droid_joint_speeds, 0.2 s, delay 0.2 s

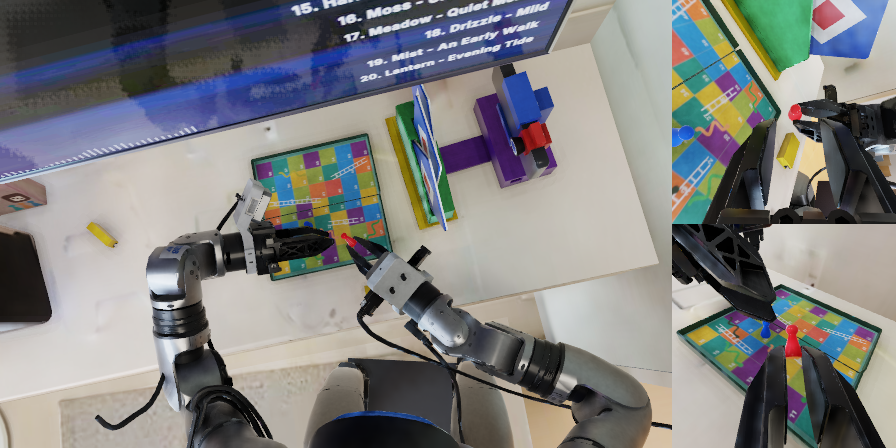R joints -38 -34 58 -22 37 13 -19, 271 61 62, 63 74 -22, 77 -62 10, 10. L joints -39 44 8 9 -44 87 -59, 279 105 76, 20 -94 -29, -40 -35 85, 29. Camera 156 -6 850, 18 12 -98, 3 -99 -12

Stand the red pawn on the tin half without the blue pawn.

[0.00, 0.00, 0.00, 0.00, 0.00, 0.00, 0.00, 1.00, 0.01, 0.05, -0.11, 0.07, -0.55, -0.13, 0.50, 0.63]
